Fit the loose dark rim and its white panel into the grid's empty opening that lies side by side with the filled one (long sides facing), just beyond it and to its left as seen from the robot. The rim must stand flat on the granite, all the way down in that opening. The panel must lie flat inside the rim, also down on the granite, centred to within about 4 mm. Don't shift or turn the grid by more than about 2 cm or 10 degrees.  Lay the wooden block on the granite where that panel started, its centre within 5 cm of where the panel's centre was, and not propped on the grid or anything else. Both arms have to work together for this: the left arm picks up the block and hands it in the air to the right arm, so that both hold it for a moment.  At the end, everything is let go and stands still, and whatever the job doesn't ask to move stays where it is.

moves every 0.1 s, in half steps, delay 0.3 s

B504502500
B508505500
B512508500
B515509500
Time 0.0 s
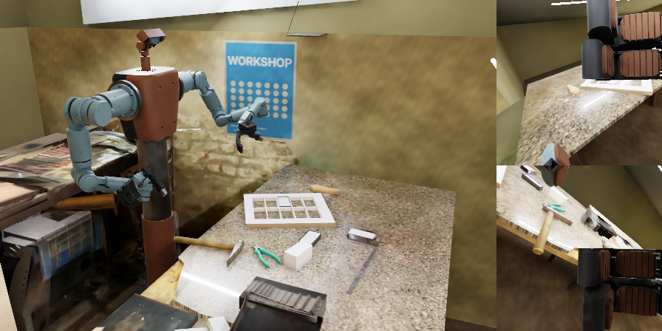C521 R410669614574561472536499593145e341666647 L509669800586537466462503408147e461654852 E500547

B516510500
B516510500
B516510500
B516510500
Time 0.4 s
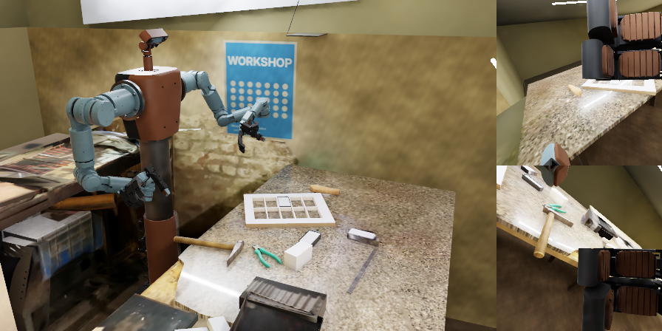C521 R414669615574561472536500593145e344666648 L512669801586537466462503408147e463654852 E500547

B516510500
B516510500
B515510500
B515510500
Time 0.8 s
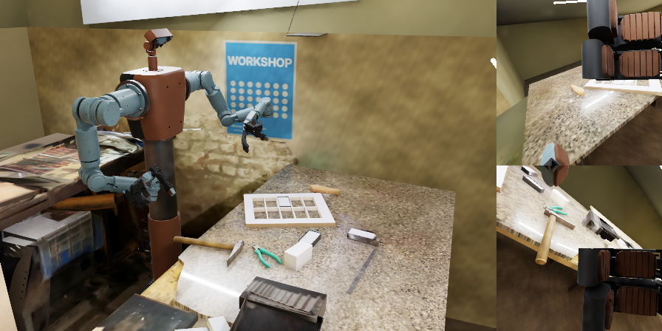C521 R419669615574561472536499593145e349666649 L517669802586537466462503408147e468654853 E500547

B515510500
B516510500
B516510500
B516510500
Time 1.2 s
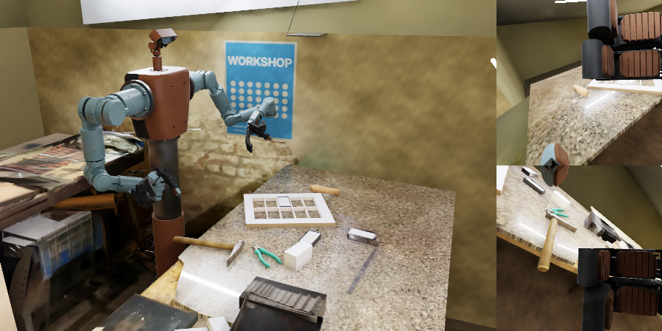C521 R423669616574561472536499593145e354666649 L522669803586537466462503408147e473654854 E500547

B516510500
B516510500
B515510500
B515510500
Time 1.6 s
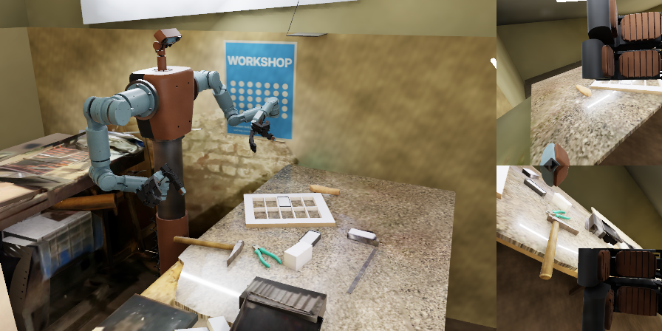C521 R428669617574561472536499593145e359666650 L527669803586537466462503408147e478654855 E500547

B515510500
B516510500
B516510500
B516510500
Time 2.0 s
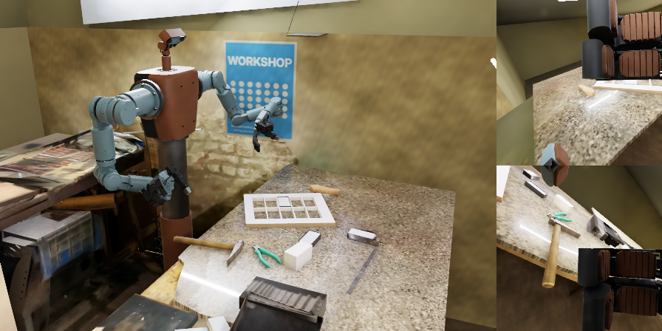C521 R433669618574561472536499593145e363666651 L532669804586537466462503408147e483654855 E500547

B516510500
B516510500
B516510500
B515510500
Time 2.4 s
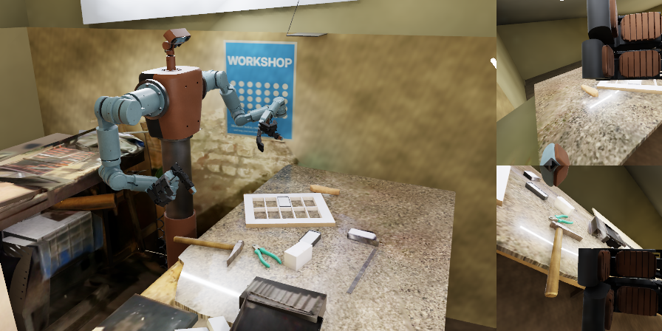C521 R438669619574561472536499593145e368666652 L536669805586537466462503408147e488654856 E500547

B515510500
B515510500
B516510500
B516510500
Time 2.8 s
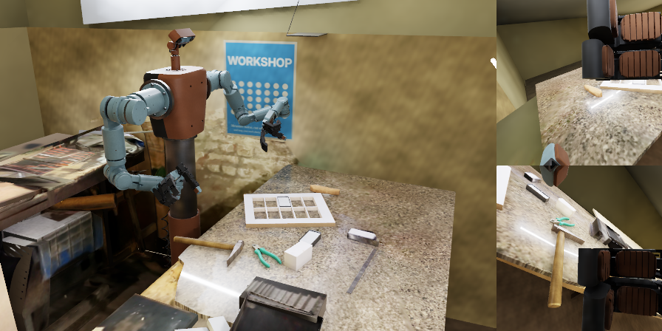C521 R443669619574561472536499593145e373666653 L541669806586537466462503408147e493654857 E500547

B516511500
B516511500
B516510500
B516510500
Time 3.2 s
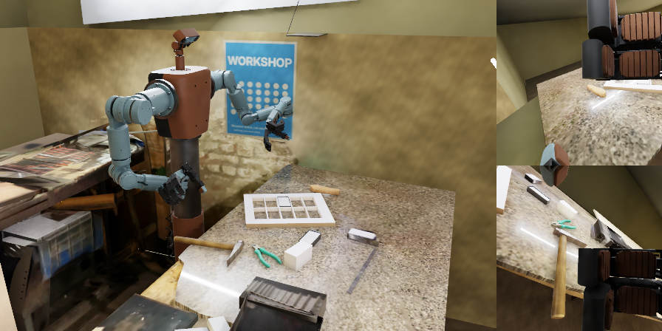C521 R448669620574561472536499593145e378666654 L546669807586537466462503408147e497654858 E500547

B515510500
B515510500
B515510500
B516510500
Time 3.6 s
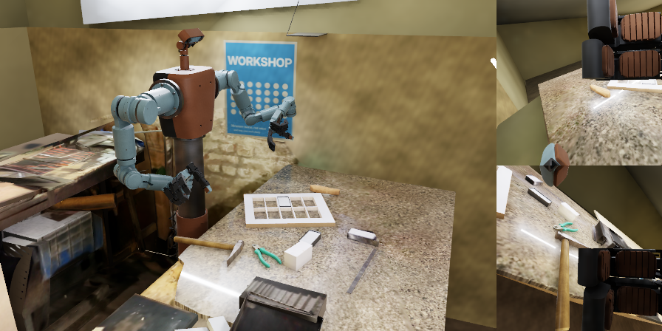C521 R452669621574561472536499593145e383666655 L551669808586537466462503408147e502654859 E500547

B516510500
B516510500
B516510500
B516510500
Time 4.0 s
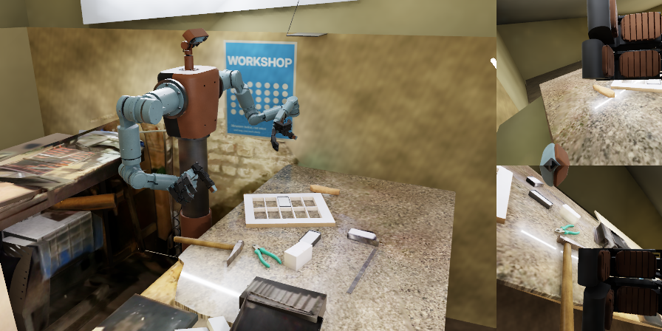C521 R457669622574561472536499593145e388666655 L556669809586537466462503408147e507654860 E500547

B515510500
B515510500
B515510500
B516510500
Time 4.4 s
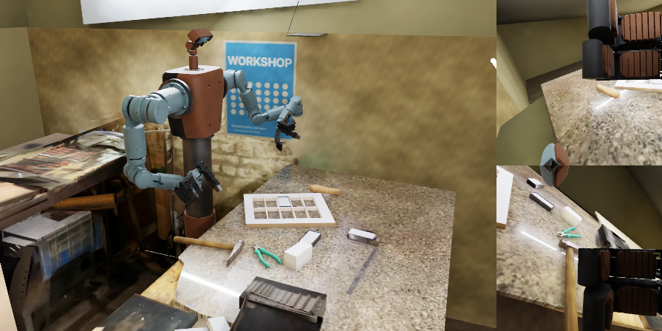C521 R462669623574561472536499593145e392666656 L561669809586537466462503408147e512654861 E500547

B516510500
B516510500
B516510500
B516510500
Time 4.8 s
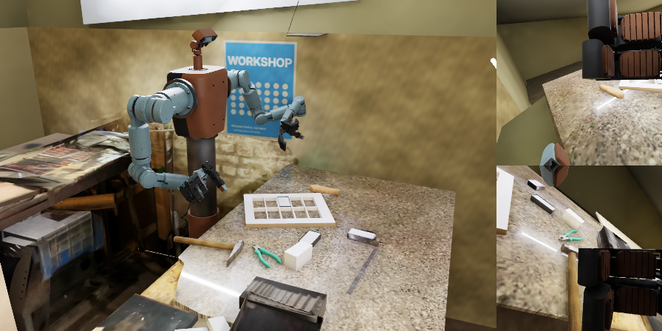C521 R467669624574561472536499593145e397666657 L565669810586537466462503408147e517654862 E500547

B516510500
B515510500
B515510500
B515510500
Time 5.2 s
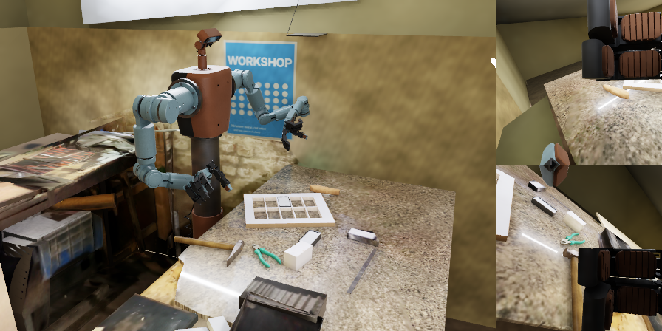C521 R472669625574561472536499593145e402666658 L570669811586537466462503408147e522654862 E500547

B516510500
B516510500
B516510500
B516510500
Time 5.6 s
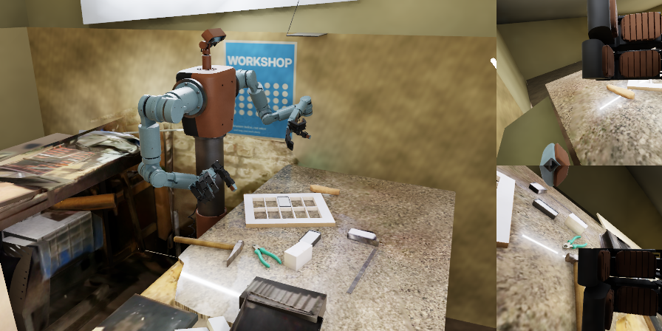C521 R477669626574561472536499593145e407666659 L575669812586537466462503408147e526654863 E500547

B515510500
B515510500
B511508500
B507505500
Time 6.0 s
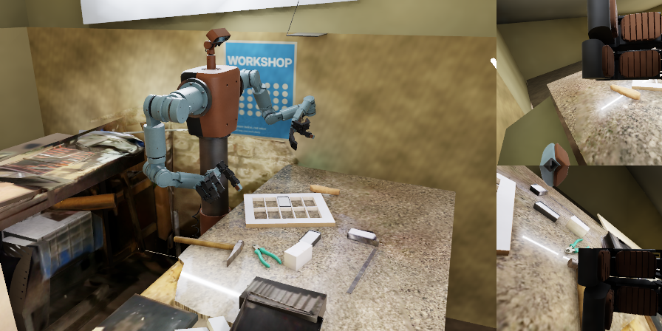C521 R482669626574561472536499593145e412666660 L580669813586537466462503408147e531654864 E500547

hold
hold
hold
hold
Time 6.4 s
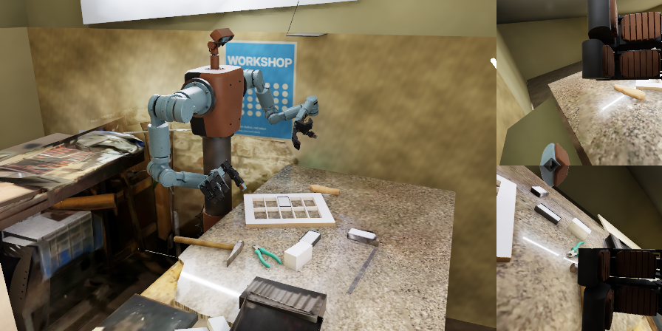C521 R485669627574561472536499593145e415666660 L583669813586537466462503408147e535654865 E500547

R540512492496482517460
R581526486492464533460
R586526482490462534471
R586526482492462534475e498494442
R587526481493460535500
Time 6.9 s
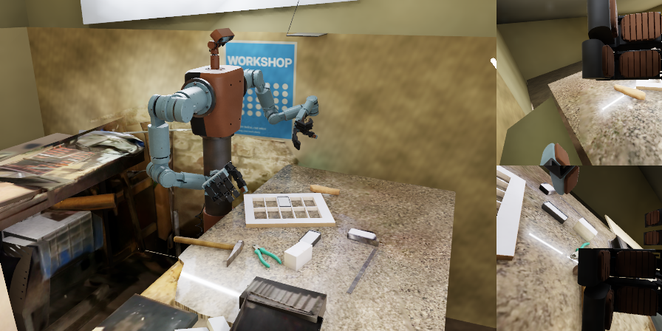C521 R491671627570568478526504596104e415665657 L584669813586537465462503408147e535654865 E500547

R587526479491460536500
R587524479490460534500
R587524479490462534500
R587524479490462534500
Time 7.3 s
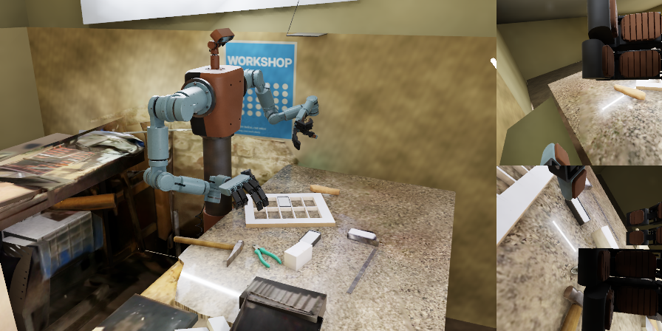C521 R509678624555583492497511599074e416664645 L584669813586537465462503408147e535654865 E500547

R589522479492462534500
R589522479492462534500
R589522481490460534500
R590522478491462536500
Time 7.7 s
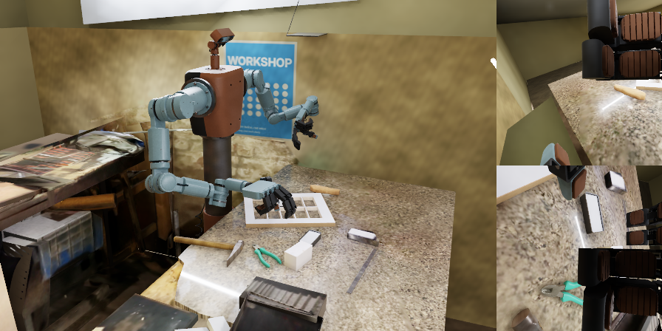C521 R531685620527596500460511591074e422659628 L584669813586537465462503408147e535654865 E500547

R591520475492462534500
R557526485495478519500
R521532489496494506500
R506524498
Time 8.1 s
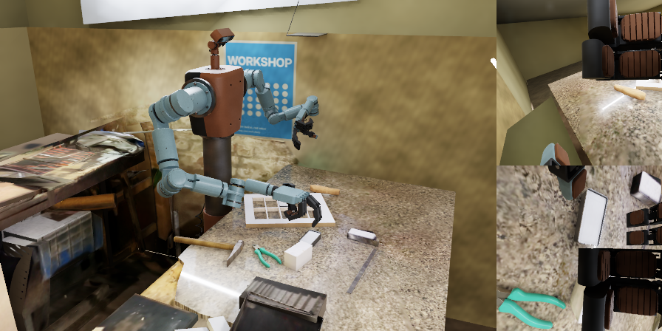C521 R551692616499600498431500573075e434652617 L584669813586537465462503408147e535654865 E500547

R498504496
R500498500
hold
hold
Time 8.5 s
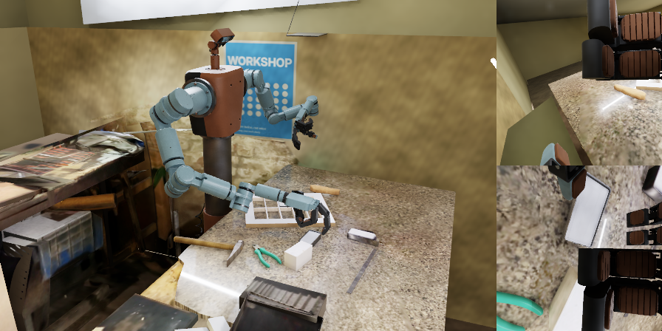C521 R556698614492600495427498568075e440649615 L584669814586537466462503408147e535654865 E500547

hold
R501522502
R500542504500502500500
R499538503
R501526502
R500522500
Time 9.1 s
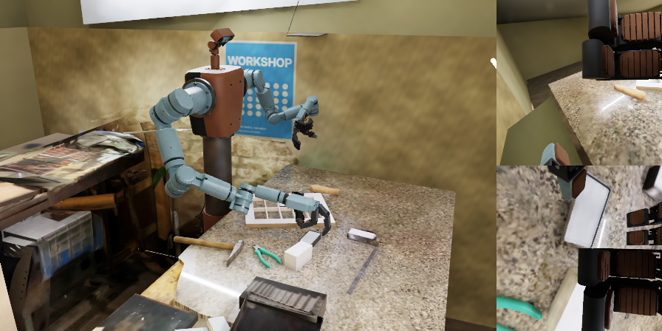C521 R556700614493600496427498568075e441649616 L584669814586537466462503408147e535654865 E500547

R500522500
R500518500
R500516500
R500508500
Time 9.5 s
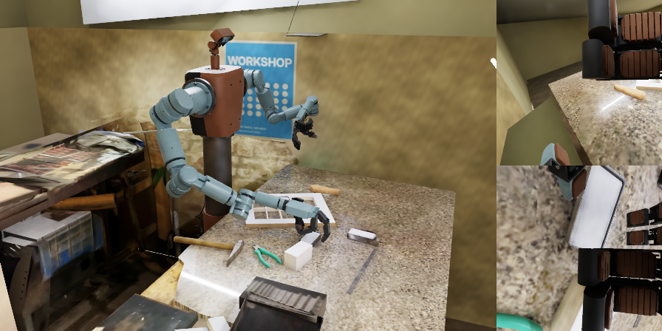C521 R556706614493600496427498569075e443650618 L584669814586537466462503408147e535654865 E500547

hold
hold
hold
R500500500500500500468
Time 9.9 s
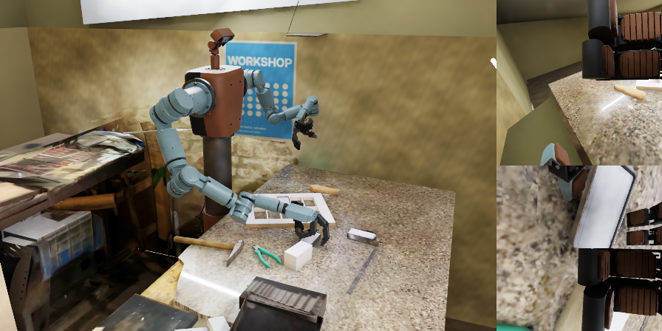C521 R556709614493600496427498569075e444650619 L584669814586537466462503408147e535654865 E500547

R500500500500500500468
hold
hold
hold
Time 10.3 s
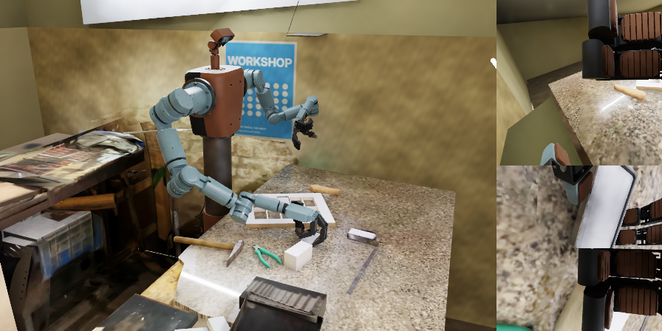C521 R556709614493600496427498569051e444650619 L584669814586537466462503408147e535654865 E500547

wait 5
R500478500
R500454500
R498450531501494502500
R496456560500490506500
R496464590499484509500
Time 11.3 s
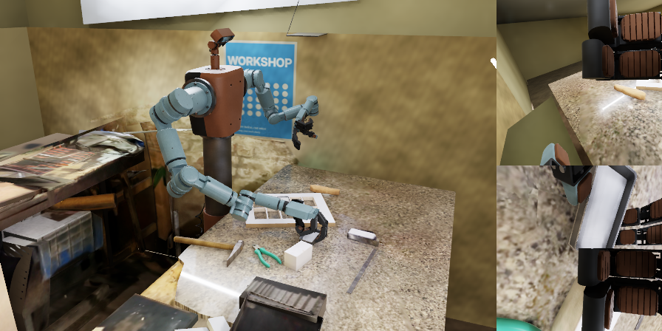C521 R556707615492600495427498568051e443650619 L584669814586537466462503408147e535654865 E500547

R496468612499478509500
R495476621500478511500
R495480619498478512500
R495484621497478510500
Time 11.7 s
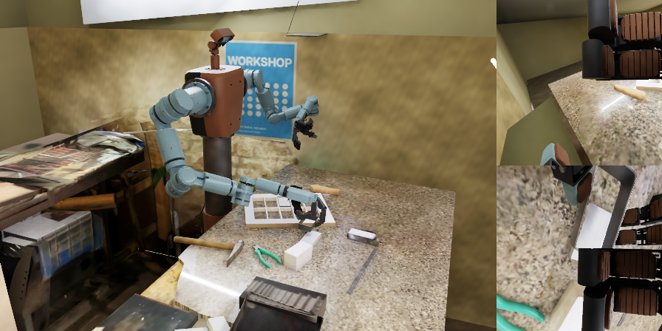C521 R555696628487599491421496561051e442651619 L584669814586537465462503408147e535654865 E500547

R495490619496478510500
R496498621496476512500
R496500621498476512500
R495500619496478510500
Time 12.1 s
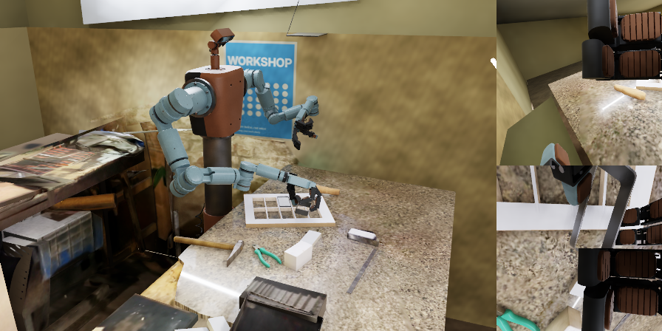C521 R553694654480597485413489548051e448652624 L584669813586537465462503408147e535654865 E500547

R495502619496478510500
R496506601497480510500
R499512581499484507500
R500514543499492503500
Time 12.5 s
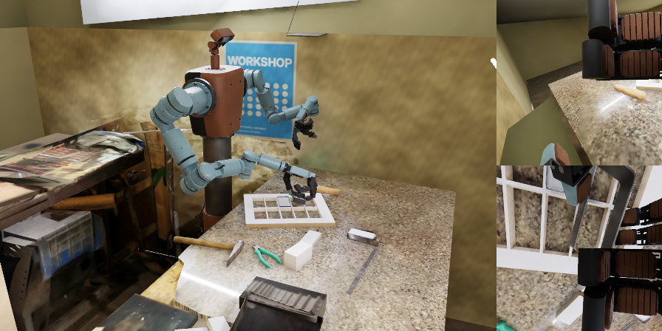C521 R552694680474594477407482532051e458651632 L584669813586537465462503408147e535654865 E500547

R500516511
R500510500
hold
hold
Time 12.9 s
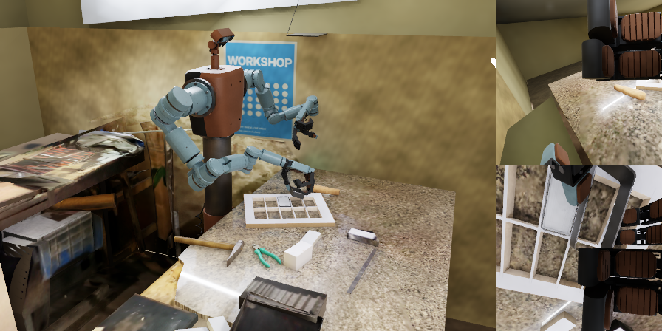C521 R552696695473593474405479523051e464650640 L584669814586537466462503408147e535654865 E500547

hold
R497506499
R497512497499502498500
R497514497
R495514498
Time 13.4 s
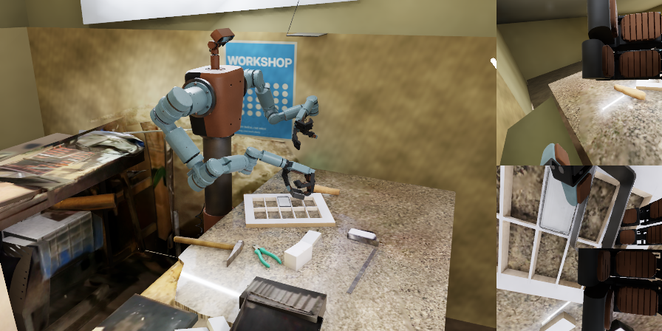C521 R552697695473593474405479523051e464651640 L584669814586537466462503408147e535654865 E500547

R497508497499502498500
R499508498
R498510501
R498508501
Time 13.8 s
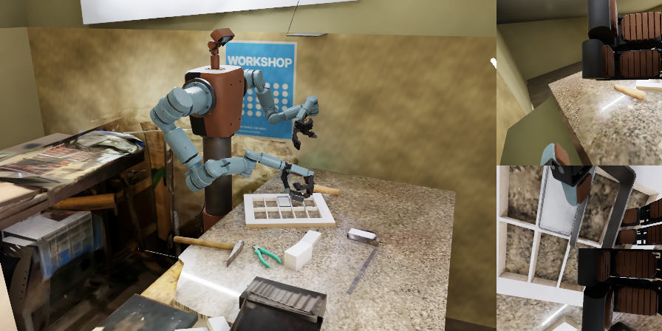C521 R552700694474593474405481524051e462652640 L584669814586537466462503408147e535654865 E500547

R500506500500502500500
R503506501
R503506501500504500500
hold
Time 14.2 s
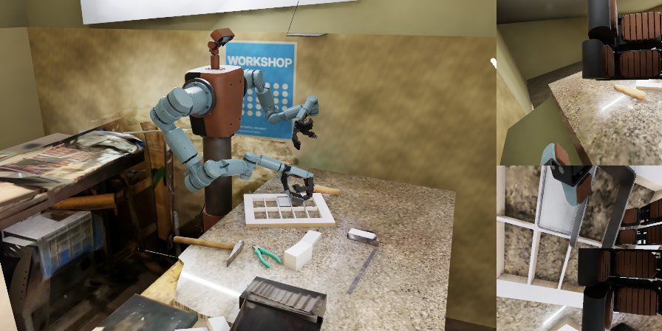C521 R552702693474593473405481525051e461653641 L584669814586537466462503408147e535654865 E500547

R503502503
R505500502498502496500
R504500500
R501504502501500491500
